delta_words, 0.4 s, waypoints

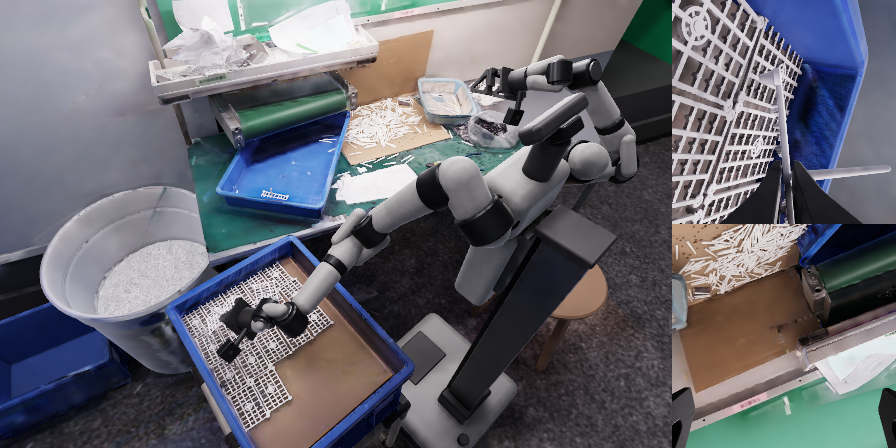R 416 580 1000, -51 61 60, -86 -37 -35, 90. L -291 941 495, -80 52 30, -49 -85 17, 6. Camera 983, 0 75 66, 100 0 0

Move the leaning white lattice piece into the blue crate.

R close 1 L left 3 down 11 away 2 tipleft 1 close 6
